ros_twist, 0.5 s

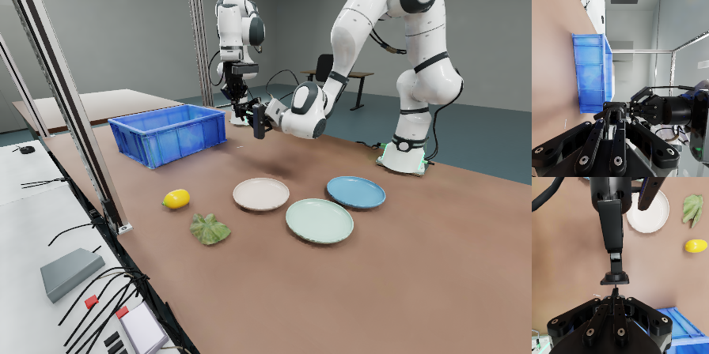R 426 -72 260, 1 1 -100, 100 -2 1, 2. L 431 -14 249, 1 -100 0, 0 0 100, 18. Camera 1082 696 479, -64 -59 -49, -67 74 0

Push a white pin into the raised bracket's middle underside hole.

right_twist: {linear: {x: -0.002, y: 0.003, z: 0.000}, angular: {x: 0.00, y: 0.01, z: -0.01}}
right_gripper: {position: 0.000}
left_twist: {linear: {x: 0.001, y: -0.001, z: 0.001}, angular: {x: 0.00, y: 0.00, z: 0.00}}
left_gripper: {position: 0.000}
